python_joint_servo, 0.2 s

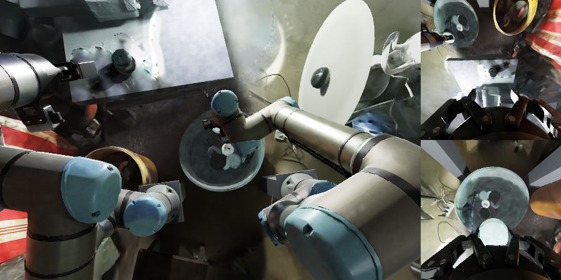R joints 112 -77 136 -148 -89 17, 301 15 457, -1 2 -100, -16 99 2, 67. L joints 73 -127 112 -104 -82 -14, 368 360 902, 49 3 -87, -5 100 0, 87. Camera 132 69 1369, 12 -1 -99, -8 -100 0
right.servo_j([1.952, -1.349, 2.368, -2.591, -1.561, 0.289])
right.gripper.move(0.067)
left.servo_j([1.278, -2.211, 1.946, -1.807, -1.438, -0.243])
left.gripper.move(0.087)

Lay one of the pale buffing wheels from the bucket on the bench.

right.servo_j([1.954, -1.477, 2.275, -2.374, -1.578, 0.246])
right.gripper.move(0.026)
